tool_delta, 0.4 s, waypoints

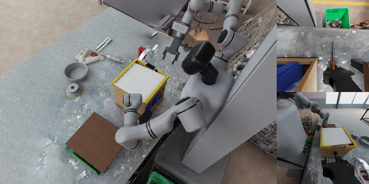R 182 818 782, -38 77 -52, -81 0 59, 59. L -34 1078 465, 0 100 0, -59 0 -81, 14. Camera 1090, 0 83 56, 100 0 0

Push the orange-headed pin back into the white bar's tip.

R500500500500500500501 L472510349520491518486
